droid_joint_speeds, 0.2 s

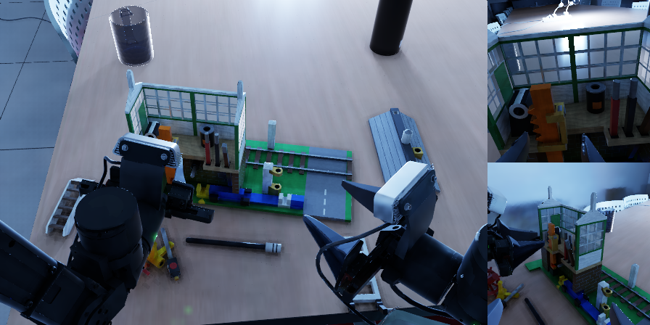R joints 27 81 14 69 -17 1, 302 -92 160, 71 71 0, 71 -71 -3, 72. L joints -32 108 35 71 -19 9, 419 118 117, 98 -20 -7, -21 -97 -14, 36. Camera -55 22 601, 70 -2 -72, -3 -100 0

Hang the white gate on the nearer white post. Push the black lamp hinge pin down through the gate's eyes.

[0.00, 0.00, 0.00, 0.00, 0.00, 0.00, 0.17, -0.05, -0.05, 0.17, -0.57, 0.00, 0.53, 0.58]
